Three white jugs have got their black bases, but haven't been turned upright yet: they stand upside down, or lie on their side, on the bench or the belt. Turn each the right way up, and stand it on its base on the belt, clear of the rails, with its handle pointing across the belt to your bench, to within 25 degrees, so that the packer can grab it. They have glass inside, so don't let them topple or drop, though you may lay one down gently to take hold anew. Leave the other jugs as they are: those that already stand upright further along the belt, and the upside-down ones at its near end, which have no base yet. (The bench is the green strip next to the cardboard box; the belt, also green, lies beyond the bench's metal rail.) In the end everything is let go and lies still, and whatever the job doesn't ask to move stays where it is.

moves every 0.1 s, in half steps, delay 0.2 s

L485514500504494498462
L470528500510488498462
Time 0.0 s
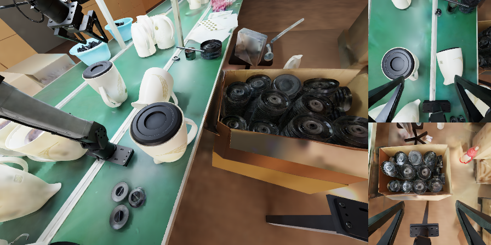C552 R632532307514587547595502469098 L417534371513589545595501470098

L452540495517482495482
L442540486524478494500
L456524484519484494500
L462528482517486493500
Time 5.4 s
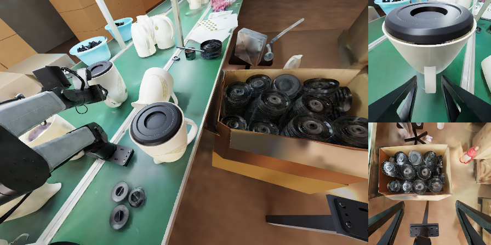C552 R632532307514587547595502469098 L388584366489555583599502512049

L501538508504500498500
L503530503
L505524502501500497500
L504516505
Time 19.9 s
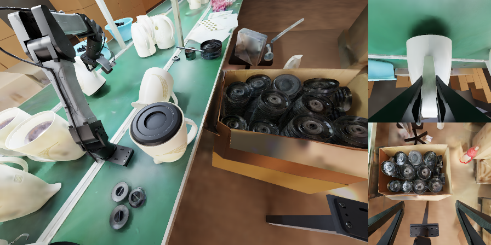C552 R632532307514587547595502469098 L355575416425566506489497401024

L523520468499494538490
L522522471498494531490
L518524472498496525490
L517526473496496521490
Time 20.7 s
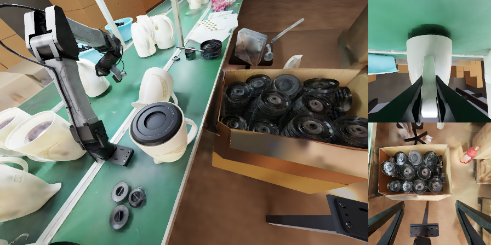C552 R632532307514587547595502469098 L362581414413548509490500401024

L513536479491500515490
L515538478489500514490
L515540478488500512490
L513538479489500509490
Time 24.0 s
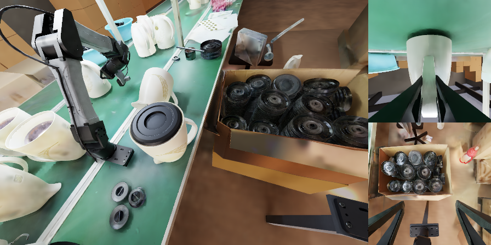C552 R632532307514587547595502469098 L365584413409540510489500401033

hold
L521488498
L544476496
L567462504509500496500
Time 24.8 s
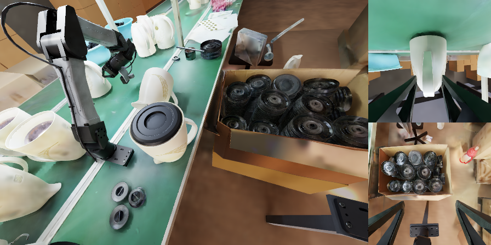C552 R632532307514587547595502469098 L377579411410541511488499401049

L566478511538494472500
L571476508540492467500
L577470506543492464500
L561466506539494470500
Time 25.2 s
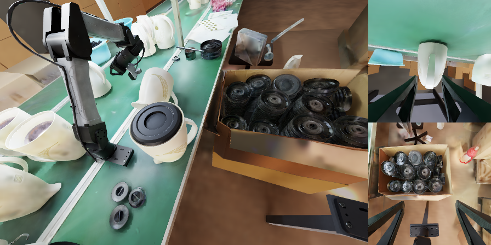C552 R632532307514587547595502469098 L388579412414548515490513401049

L570462505540494467500
L574460500540492463500
L561466500532492469500
L569462498536492467500
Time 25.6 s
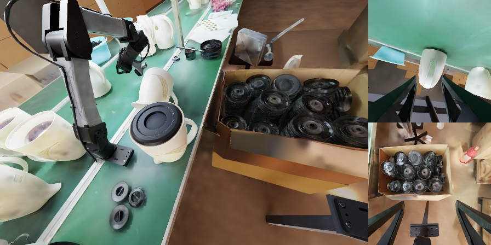C552 R632532307514587547595502469098 L398578412420556522495531405049

L574458499539490464500
L563460499534492468500
L571454498538492468500
L576450495540490467500
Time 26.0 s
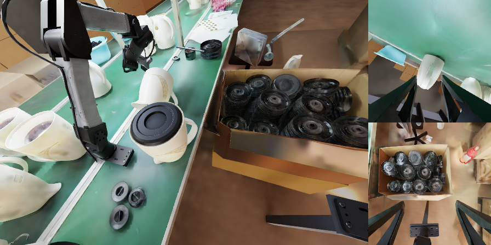C552 R632532307514587547595502469098 L409576411427562529502544410049

L567452493536492471500
L570448491537490471500
L571442489542488471500
L563446490538490472500
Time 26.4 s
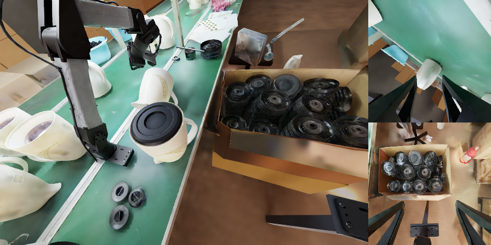C552 R632532307514587547595502469098 L419573410432564536510557418049

L568440486541490474500
L568434481543488473500
L560438483540490476500
L563436479542488475500
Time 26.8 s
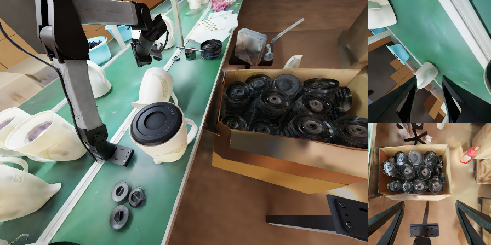C552 R632532307514587547595502469098 L430570407437564544519568429049

L561432474544488476500
L559434474542488477500
L561436469543488473500
L561438465542486471500
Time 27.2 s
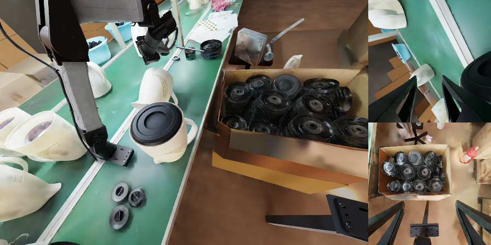C552 R632532307514587547595502469098 L441566402441561553527576441049

L558440462542488471500
L562448458541486469500
L560456452540484467500
L559462455538484466500
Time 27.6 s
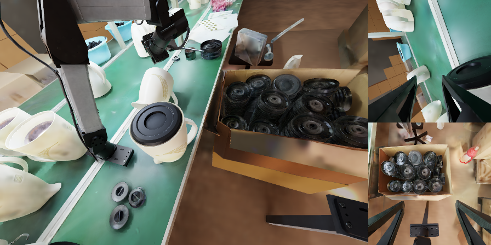C552 R632532307514587547595502469098 L452563395445558560536581454049

L558480453537482464500
L555498452533480466500
L549510457528480470500
L545530459526476474500
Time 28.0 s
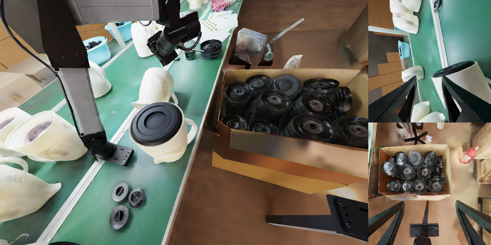C552 R632532307514587547595502469098 L461562386449556565550581469049

L543544459522474475500
L542546462522476475500
L541548458521474473500
L537550454521472473500
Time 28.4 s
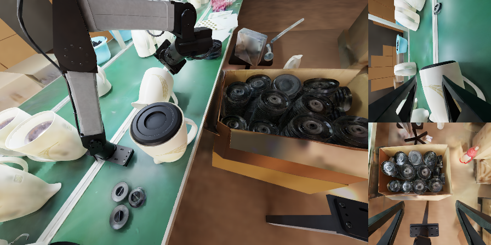C552 R632532307514587547595502469098 L468569378448555565559579482049

L535552454518472472500
L537556449520470470500
L536554443520468465500
L533548446518470466500
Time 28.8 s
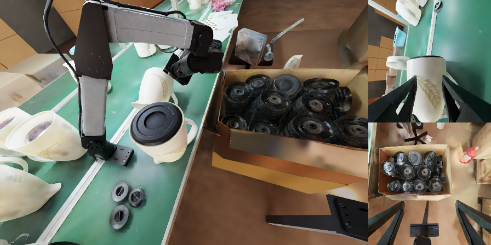C552 R632532307514587547595502469098 L473577370445553565567574496049

L531548445516470467500
L524546450514470468500
L521544454513470470500
L513532466508478479500
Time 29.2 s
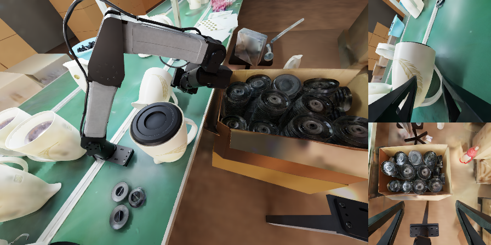C552 R632532307514587547595502469098 L478585362446555563577563512049

L504532479505482482500
L497532488503484486500
L492534491500488491500
L487534490498490496500
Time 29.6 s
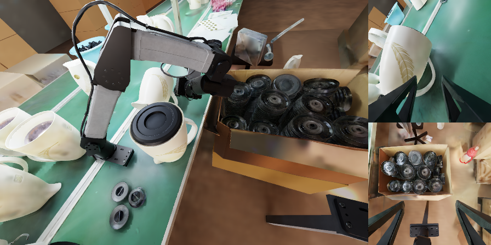C552 R632532307514587547595502469098 L481589358446557562582552523049

L488532492498490496500
L488530492498492496500
L486530493497492499500
L486528493497492499500
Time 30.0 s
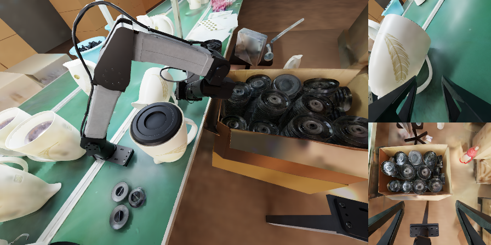C552 R632532307514587547595502469098 L480593358447559561584548527049

L489524494497494499500
L489520494496494502500
L489514496494496502500
L491512495495496504500
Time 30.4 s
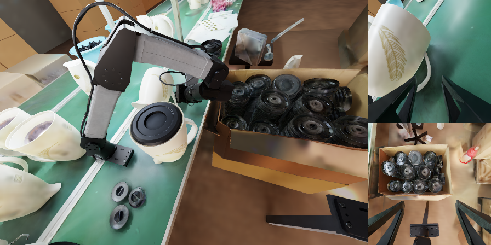C552 R632532307514587547595502469098 L479595357447559561584546529049

L491512495495498504500
L492512497495498504500
L490512498495498504500
L492512497495498504500
L491512495495498504500
L492512497495498504500
L492512497495498504500
L492512497495498504500
L492512497495498504500
L492512497495498504500
L492512497495498504500
L494510496495498504500
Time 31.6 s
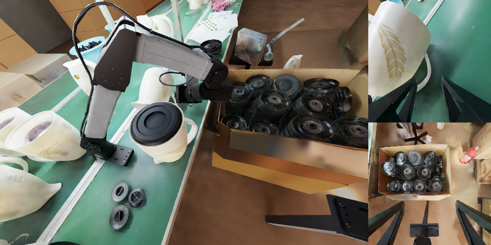C552 R632532307514587547595502469098 L479596357447559560584546529049

L496506495
L497502497
hold
hold
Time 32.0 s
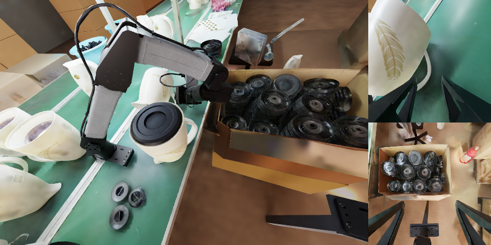C552 R632532307514587547595502469098 L479597357446560559583547529049

L486514508498498501480
L474526520498498501480
L467532530498498501491
L465524535
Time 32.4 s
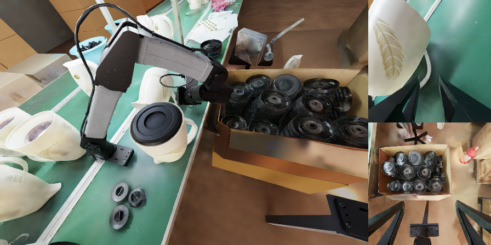C552 R632532307514587547595502469098 L478600357446560559583547529030

L471512534
L480500528
L485494526
L489490524
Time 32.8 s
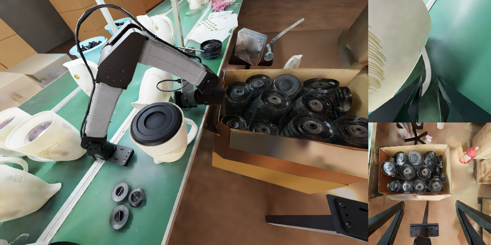C552 R632532307514587547595502469098 L473606360444561556582548530030

L489488524
L489488524
L488490523
L485494522
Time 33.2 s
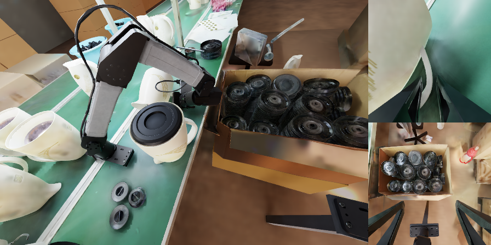C552 R632532307514587547595502469098 L471607362444559558582549529030

L488496518
L490496513
L493494509
L492496508
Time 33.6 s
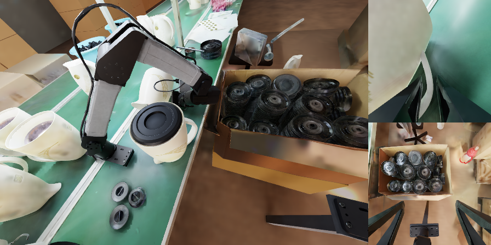C552 R632532307514587547595502469098 L470607364444558559582549529030

L494496507
L494496507498496496500
L493496505498496496500
L494496507498496496500
L494496507498496496500
L494496507498496494500
L494496507498496494500
L494496507498496496500
L492496506498496496470
L494496507498496496470
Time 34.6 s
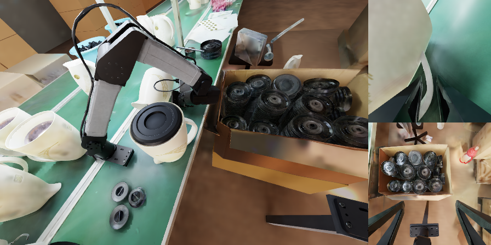C552 R632532307514587547595502469098 L470607364444558559582549529030

L496496506499496494484
L498498505498498496486
L496498506498498496486
L496498506498498496486
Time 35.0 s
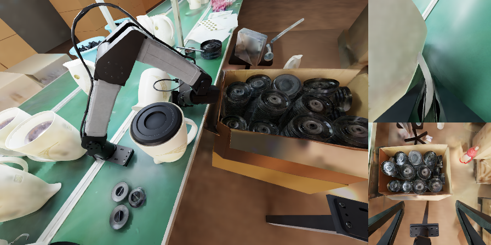C552 R632532307514587547595502469098 L469607365444558559582549529015

L496496506
L496498506
L498476510501500497490
L499456513504502500490
L502428519511508504490
L506400524516512506490
L489370540509508507490
L476344561506504504490
L485362561508506499490
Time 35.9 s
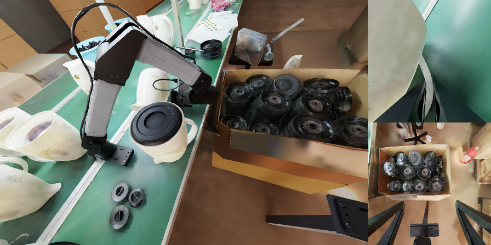C552 R632532307514587547595502469098 L467604363440557556579555528015

L467384560502504499490
L452406551491504504490
L435408552483500507490
L421408545481502506490
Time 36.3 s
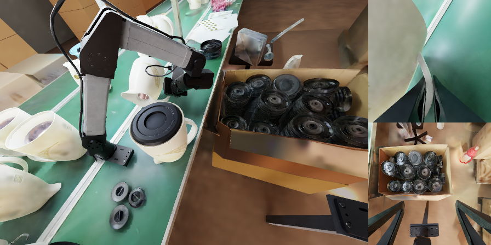C552 R632532307514587547595502469098 L462594369439562550579555528015

L419410535481504506490
L422416525481508506490
L414428509478510510490
L407438497475512513490
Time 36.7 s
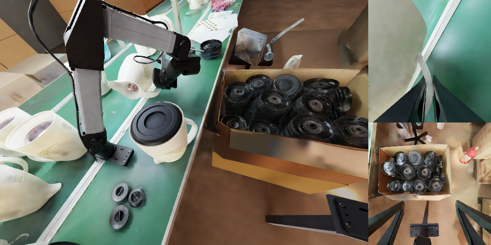C552 R632532307514587547595502469098 L450588372436569535577560523015

L409442492478514514490
L409442487478516514490
L409444485480516515490
L409446485480516515490
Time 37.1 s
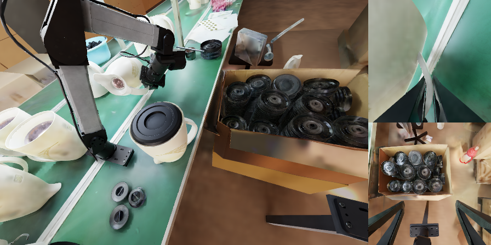C552 R632532307514587547595502469098 L437587368434572522575565510015

L407448486480514515490
L403448488480514515490
L403448488480514515490
L400446487480512515490
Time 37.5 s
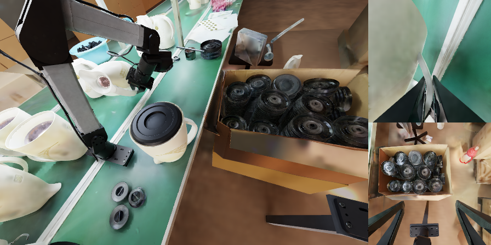C552 R632532307514587547595502469098 L424585363432573510573569496015

L400446487479512516490
L401448488480512515490
L401450488479510516490
L400450487479510516490
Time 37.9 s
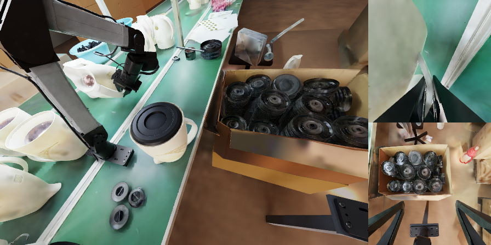C552 R632532307514587547595502469098 L410583358430572496571568483015

L403452488481508517490
L401450488479508518490
L398448490478510520490
L404448494482510523490
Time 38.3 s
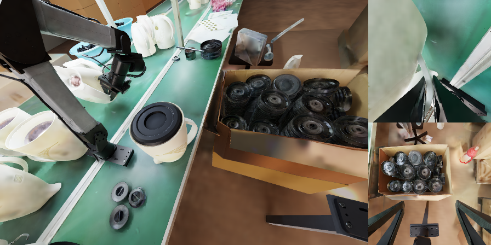C552 R632532307514587547595502469098 L398582353430569481572564472015

L401444497480514524490
L397442499478514525490
L402444501480516524490
L400440500476518526490
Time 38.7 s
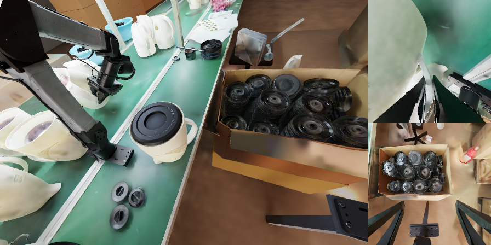C552 R632532307514587547595502469098 L385580349430564468571559462015

L398438501474520525490
L406440504475518524490
L413442505475518522490
L421446508476518521490
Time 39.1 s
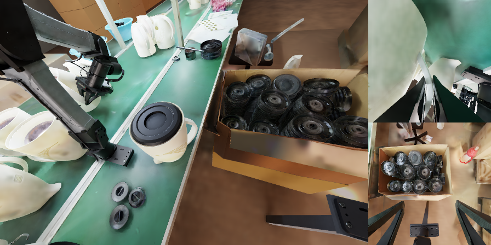C552 R632532307514587547595502469098 L373577346429558460570552451015

L425448513481516521490
L431448517485514522490
L444448522494512522490
L453456527499508522490
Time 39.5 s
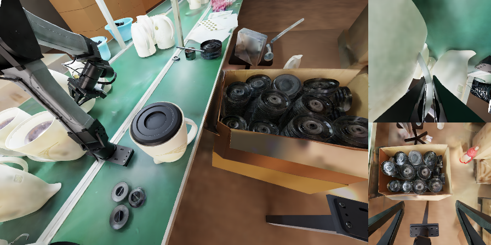C552 R632532307514587547595502469098 L366575344428552453569542441015

L459462526503506523490
L461470526505504522490
L461470526505502522490
L462470528508502523490
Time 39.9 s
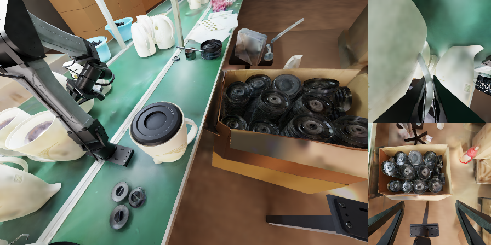C552 R632532307514587547595502469098 L363576344429549449569537438015

L462472528508500523490
L465468526510502522490
L467464525512502523490
L469460524515504524490
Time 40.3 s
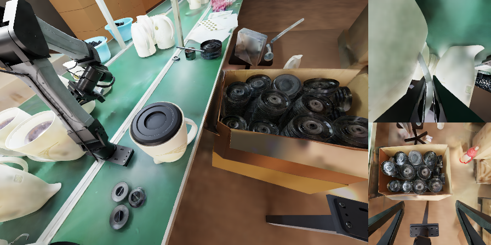C552 R632532307514587547595502469098 L362578344430547445571533438014

L469458524517504523490
L471460524517506523490
L472460525515506524490
L472460525515506524490
L472460525515506524490
L472460525517506523490
L473482527516502521490
L474502531515498520490
L474504531515498520490
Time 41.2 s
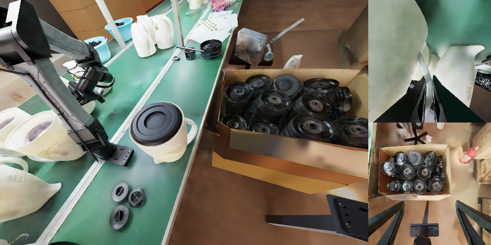C552 R632532307514587547595502469098 L362579344431546445571533438014

L483502525515494515490
L488496523516490513490
L490496522516488511490
L489494520514490511490
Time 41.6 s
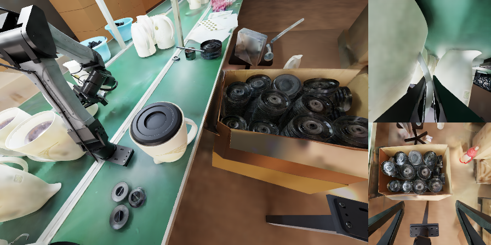C552 R632532307514587547595502469098 L362584345433546441574530440014

L488490518514492511490
L491494515513492510490
L493500514512492508490
L495504513509492507490
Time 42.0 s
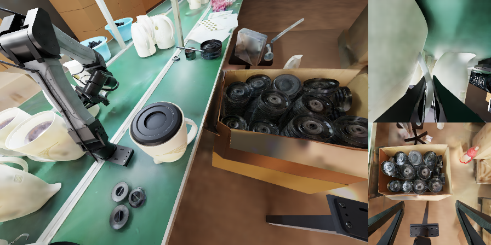C552 R632532307514587547595502469098 L363585345435546439576530442014

L497510512509490505490
L497510512509492505490
L497510512511492504490
L498510510511494504490
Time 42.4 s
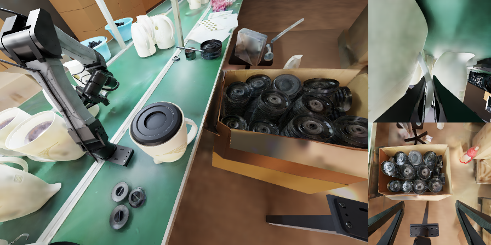C552 R632532307514587547595502469098 L363585345436545438577530443014

L498508510510494502490
L498508510510494502490
L498508510510494502490
L498508510508494503490
L498508510510494502490
L498508510510494502490
L498508510510494502524
L498508510510494502524
L498506510508494503519
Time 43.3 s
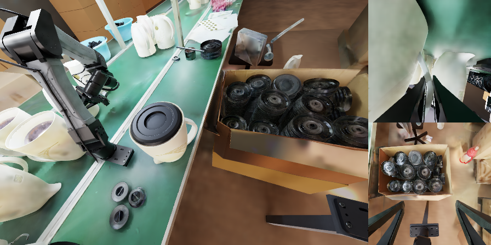C552 R632532307514587547595502469098 L363586345436545438577531444019

L497500508507494501500
L497500508507496501500
L497498508507496501500
L497498508507496501500
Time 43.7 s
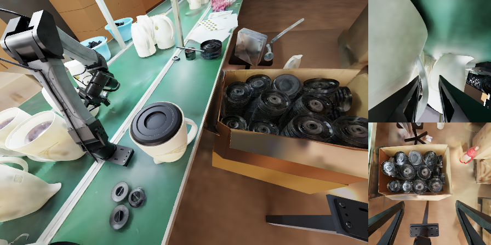C552 R632532307514587547595502469098 L363587346436545438577532445038

L497498508507496501500
L510484524506506499500
L526470539506516499500
L541460550508528499500
L556458559509538496500
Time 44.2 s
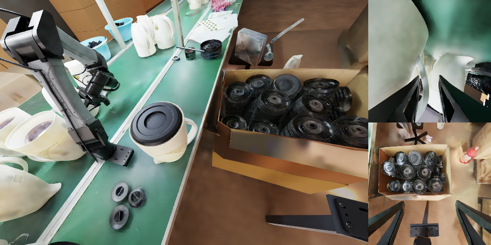C552 R632532307514587547595502469098 L364586347435545439576533444038

L568468551514536492500
L575476546518532486500
L576488539519526483500
L579500531518520481500
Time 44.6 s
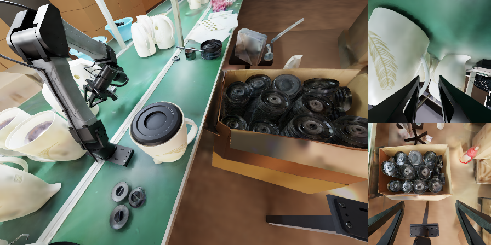C552 R632532307514587547595502469098 L374583355426548454564533431038

L585508524516516478500
L589512520517512475500
L565504513515506480500
L568504510515504480500
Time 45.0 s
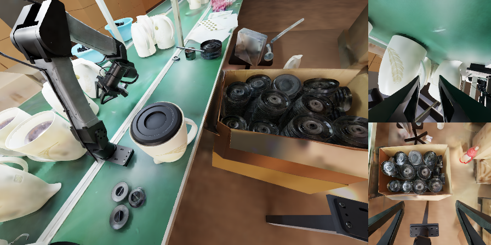C552 R632532307514587547595502469098 L387586359426557465559532426038

L575506513518504477500
L591508515520506476500
L570502511517504479500
L572498510519504479500
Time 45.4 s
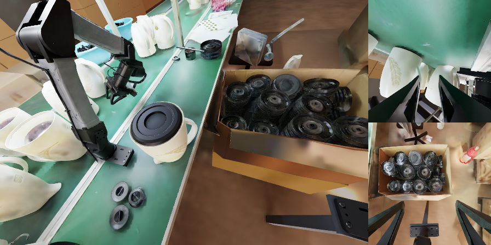C552 R632532307514587547595502469098 L397590360429564469559529424038

L581498511519504479500
L596498510520508476500
L576494510517504479500
L575492507517504479500
